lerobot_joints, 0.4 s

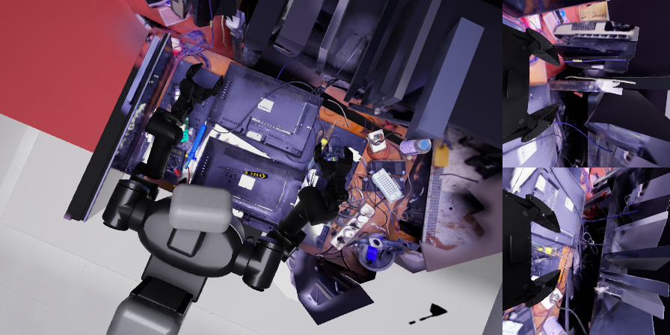R joints -4 -8 -18 -135 35 72 66, 486 -344 235, 80 20 -57, 25 -97 1, 92. L joints -1 9 2 -119 10 44 -5, 590 226 210, 94 -14 -30, -15 -99 1, 92. Camera 222 -96 1462, 4 1 -100, 39 -92 0
{"right_j1.pos": -4.1, "right_j2.pos": -7.8, "right_j3.pos": -17.7, "right_j4.pos": -135.1, "right_j5.pos": 35.3, "right_j6.pos": 71.7, "right_j7.pos": 66.3, "right_grip.pos": 100, "left_j1.pos": -1.2, "left_j2.pos": 9.3, "left_j3.pos": 1.9, "left_j4.pos": -119.3, "left_j5.pos": 9.9, "left_j6.pos": 43.5, "left_j7.pos": -4.8, "left_grip.pos": 100}

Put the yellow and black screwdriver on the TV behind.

{"right_j1.pos": -2.0, "right_j2.pos": -15.0, "right_j3.pos": -18.2, "right_j4.pos": -137.2, "right_j5.pos": 22.4, "right_j6.pos": 73.5, "right_j7.pos": 60.5, "right_grip.pos": 100, "left_j1.pos": -1.2, "left_j2.pos": 9.3, "left_j3.pos": 1.9, "left_j4.pos": -119.3, "left_j5.pos": 9.9, "left_j6.pos": 43.5, "left_j7.pos": -4.8, "left_grip.pos": 100}
